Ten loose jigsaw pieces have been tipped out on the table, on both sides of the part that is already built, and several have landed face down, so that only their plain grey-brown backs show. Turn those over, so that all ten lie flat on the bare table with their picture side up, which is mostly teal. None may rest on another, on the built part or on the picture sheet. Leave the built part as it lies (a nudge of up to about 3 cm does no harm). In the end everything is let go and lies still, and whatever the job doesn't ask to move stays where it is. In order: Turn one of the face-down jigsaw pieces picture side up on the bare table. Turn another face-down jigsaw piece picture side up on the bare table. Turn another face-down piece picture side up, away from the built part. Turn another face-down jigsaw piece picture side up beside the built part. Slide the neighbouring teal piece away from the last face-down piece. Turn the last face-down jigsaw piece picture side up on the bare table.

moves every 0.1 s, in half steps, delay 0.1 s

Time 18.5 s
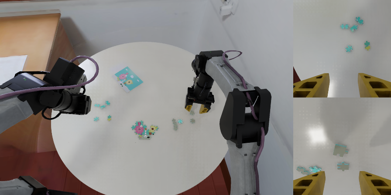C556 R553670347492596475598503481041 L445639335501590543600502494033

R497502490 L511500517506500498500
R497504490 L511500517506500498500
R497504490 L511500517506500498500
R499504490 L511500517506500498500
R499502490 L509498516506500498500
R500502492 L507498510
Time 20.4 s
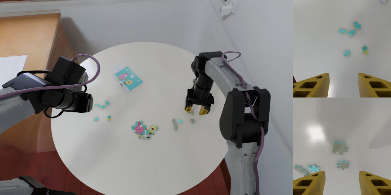C556 R553671345492596472598502481041 L446639337502589546600501494033

R495508488494500500500
R493508490496498500500
R496506494
R495508490496498498500
R495510490494498498500
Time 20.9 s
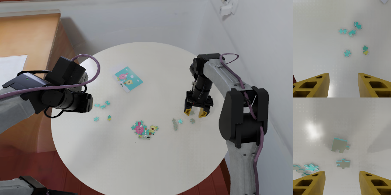C556 R552672343493595469598502482041 L446639337502589546600501494033

R498508492
R497510488494498498500
R497512486494498498500
R497510488
R500510492
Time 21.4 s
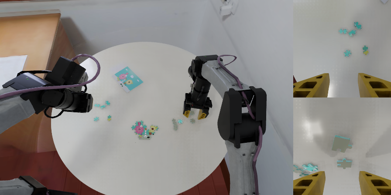C556 R551674341493594466598501483041 L446639337502589546600501494033

R500510498498500500500
R502514498496500500500
R502516502
R502518500496500498500
R502518502
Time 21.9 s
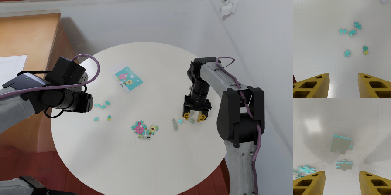C556 R551676340494593463599500483041 L446639337502589546600501494033

R502516502496500498500
R502516502
R502516502496500500500
R502516502
R502520500496500498500
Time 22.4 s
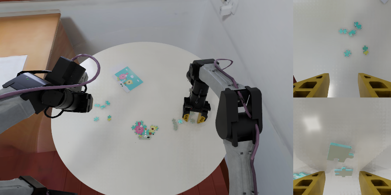C556 R551678339494592461599499483041 L446639337502589546600501494033

R502524498
R502528496494500498500
R502532496492500498500
R500500500500500500500
hold
R500500500
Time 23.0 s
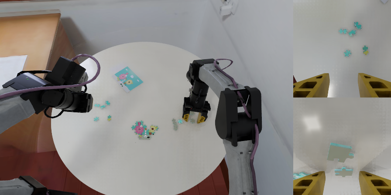C556 R551678339494591460599499483041 L446639337502589546600501494033

R500498500
hold
R500498500500500500473
R500498500500500500473
R500498500500500500485
R500498502500500500495
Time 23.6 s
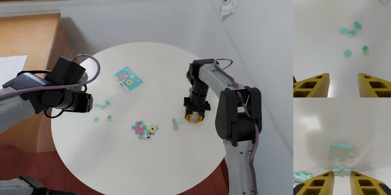C556 R551678339494591460598499483019 L446639337502589546600501494033

R500498502500500500495
R500498502500500500495
R500498502500500500505
hold
hold
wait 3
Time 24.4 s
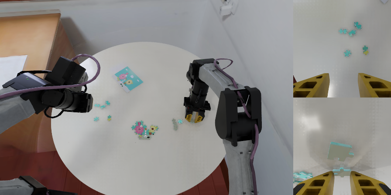C556 R551677339494591460598499483019 L446639337502589546600501494033

hold
hold
R500482500506500500507
R502464502514502497500
R503442512538504494500
R504418528562508491500
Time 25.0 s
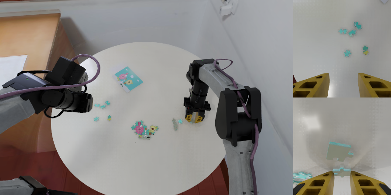C556 R551677338494591460598498482019 L446639337502589546600501494033

R509402554589510485500
R517406581605512482500
R528422601613516478500
R537434616617518477500
R543434622619520475500
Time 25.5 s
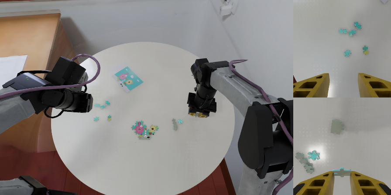C556 R553664340501600502597500477019 L446639337502589546600501494033

R545424622623522475500
R544412612621522475500
R544402602621522477500
R541402586613520478500
R540402572609520478500
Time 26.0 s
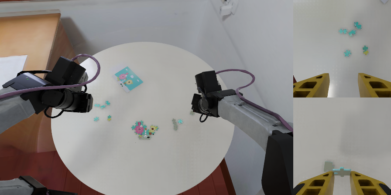C556 R560662350517584552595500469019 L446639337502589546600501494033

R535404560601518478500
R535402550597516479500
R535398544593516481500
R534396538591516481500
R530412530583516483500
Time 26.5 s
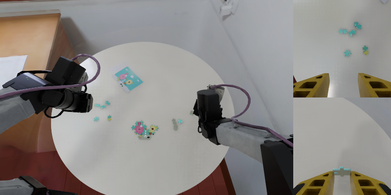C556 R566660354530553579593501464019 L446639337502589546600501494033

R525432521573516486500
R523480509549512489500
R520514499532510492500
R520518497524510493500
R522510495522512495500
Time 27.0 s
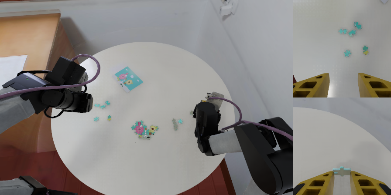C556 R569667355537535586592500461019 L446639337502589546600501494033

R514484491528514496500
R507470484532514500500
R498468456530514500500
R492470432526516501500
R488478398512516493520
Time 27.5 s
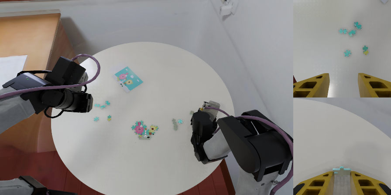C556 R568674350540533586591497459019 L446639337502589546600501494033

R487486377499518488520
R499460410504518492513
R513444447504516494500
R521446479500516502500
R517454485492512508500
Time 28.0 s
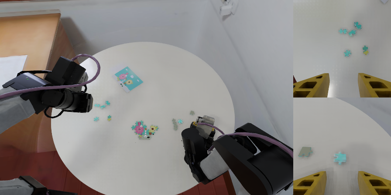C556 R562673334543535583590489458038 L446639337502589546600501494033

R509476483477508513500
R501494482467502518500
R494512470451498521500
R488526459441496523500
R475524447431494528500
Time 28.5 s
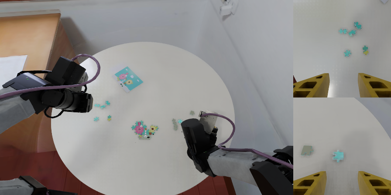C556 R561669332540553575591489459038 L446639337502589546600501494033

R465520442426492532500
R457508444424492536500
R453496449424492536500
R451488455428492534500
R452488459428490532500
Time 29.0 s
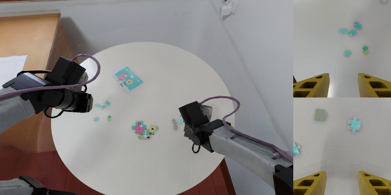C556 R553670326522587544595491470038 L446639337502589546600501494033

R456486460427490528500
R456480468429490526500
R456476472431488524500
R457474474431486524500
R460476474431484522500
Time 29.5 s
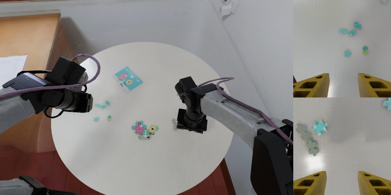C556 R542666326504600504597497477038 L446639337502589546600501494033

R463478478431482520500
R466488496441482517500
R469498514451484517500
R476520531469488512500
R482536543484494509500
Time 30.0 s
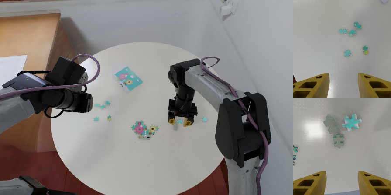C556 R533666331495595469599501486038 L446639337502589546600501494033

R493526524492496504500
R499510512
R504494502
R504490504
R504494504
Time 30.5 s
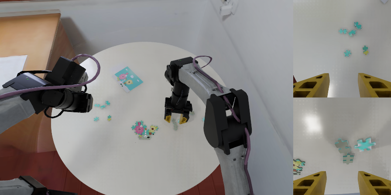C556 R531671334494593464599501488038 L446639337502589546600501494033

R504494504
R504496504
R504496504
R504496504
R504496504
R504496504
R504496504
R504496504
R502496502
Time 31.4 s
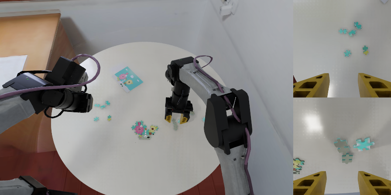C556 R531671335494593463599502488038 L446639337502589546600501494033

R500496502
R498496502
R498496502
R498496502
R498496502
R498496502
R498496502
R498496502
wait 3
R500502500
R502508500498500500500
R504512498
R506516496494502498500
R508522496494502498500
R510526495492502498500
R510532493490502497500
R508538492488502497500
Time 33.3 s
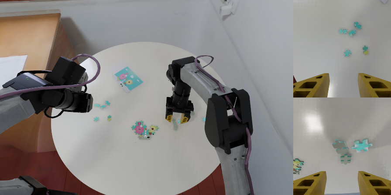C556 R532671335493593464599503488038 L446639337502589546600501494033

R505540490488500497500
R505540488488500497500
R505536490490500497500
R505536490488500497500
R505540488488500495500
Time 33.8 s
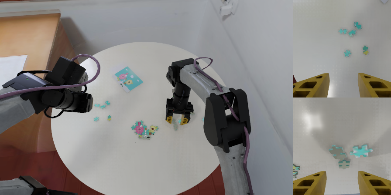C556 R532673334494592461599502488038 L446639337502589546600501494033

R505542488488500495500
R505538488488500497500
R505536488490500497500
R505536488490500497500
R505538488488500497500
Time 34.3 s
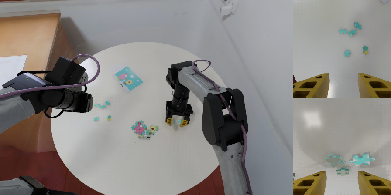C556 R533676334495591458599500488038 L446639337502589546600501494033

R507540486488500495500
R507542486486500495500
R507540486488500495500
R507544484486500495500
R507548482486500495500
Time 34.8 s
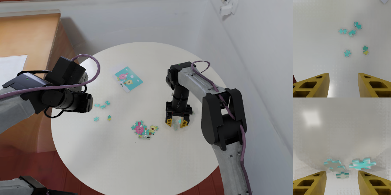C556 R533678333495590457599500488038 L446639337502589546600501494033

R509552481484500495500
R500500500500500500500
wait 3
R500502500500500500471
R500502500500500500471
R500502500500500500485
hold
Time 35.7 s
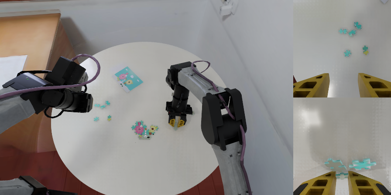C556 R533678333495590457599500487014 L446639337502589546600501494033

hold
hold
R500502500500500500505
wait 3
R500486500506498500507
R500468500510496497500
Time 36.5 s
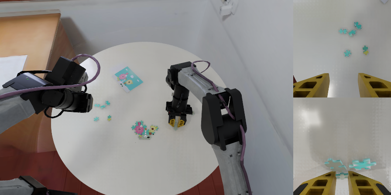C556 R533678333495590457599500487014 L446639337502589546600501494033

R502446508532486496500
R505424518554478495500
R502418530572466498500
R497424548584460501500
R495442562590456505500
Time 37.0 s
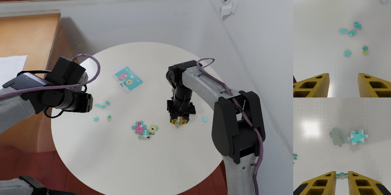C556 R533668332497597477600502497014 L446639337502589546600501494033

R498456570590454505500
R492456575595452511500
R486446581599452516500
R482442573597450521500
R480436569598450525500
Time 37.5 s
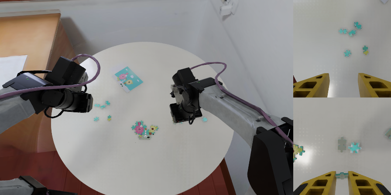C556 R534662335490597523596504527014 L446639337502589546600501494033

R481436557594450529500
R485434547590450533500
R486426539588450537500
R484420533590448541500
R487416527590448541500
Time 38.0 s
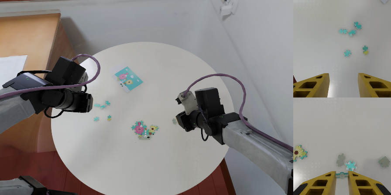C556 R536659336464575555585502553014 L446639337502589546600501494033

R491414519588448541500
R499420514584452539500
R504424508580456538500
R515450509568464532500
R520472507556472527500
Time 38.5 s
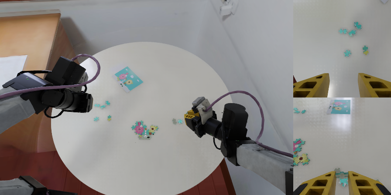C556 R541656336437540567572498569014 L446639337502589546600501494033

R522508507535484518500
R520538507519492511500
R506540500511492509500
R496536496506490508500
R497516490512490505500
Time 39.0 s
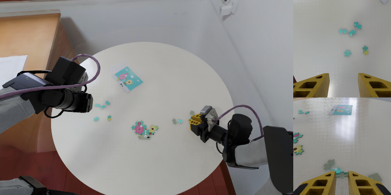C556 R546666336430529565568500573014 L446639337502589546600501494033

R505504488516490505500
R520512469508492506500
R527524452500490506500
R534522434489490511520
R534520424481490515520
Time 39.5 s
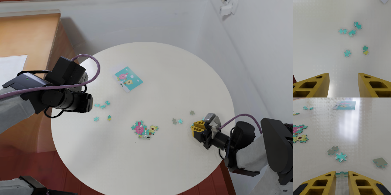C556 R550671331427527563566503575017 L446639337502589546600501494033

R519492441485490513513
R500460462492490508500
R489458483494488498500
R487476489487488491500
R489504491473488483500
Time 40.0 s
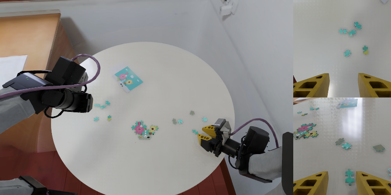C556 R554667323426529561565509575033 L446639337502589546600501494033

R493520488465490476500
R501532482452490463500
R507540476443490451500
R515536481440488437500
R521532483438488429500
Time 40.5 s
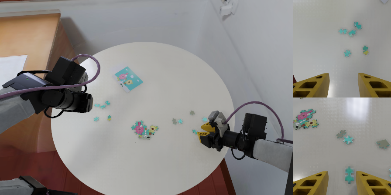C556 R554668325430553547562512578033 L446639337502589546600501494033

R527524488440488423505
R534520492442488421505
R534520494442488423500
R534514498446488423500
R532504502450488425500
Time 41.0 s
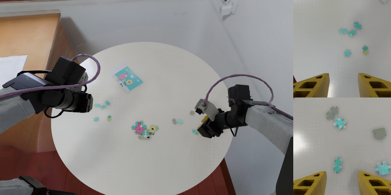C556 R556667330458588522558508581038 L446639337502589546600501494033

R532496506454490424500
R531492508456492426500
R531490510456492424500
R527492513458494424500
R525492513460494424500
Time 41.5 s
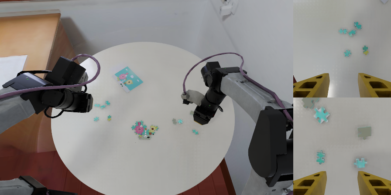C556 R557665339497600500552502586038 L446639337502589546600501494033

R515500521466494432500
R508506530474494437500
R492528537483494455500
R480548539490496468500
R489538519493498480500
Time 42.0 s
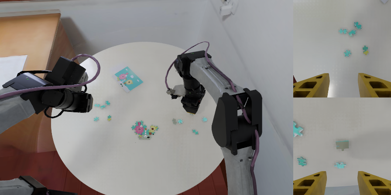C556 R553667350529595489545496589038 L446639337502589546600501494033

R502522504493500486500
R512504491495502488500
R512500493497502490500
R510500495498502492500
R510500495498502492500
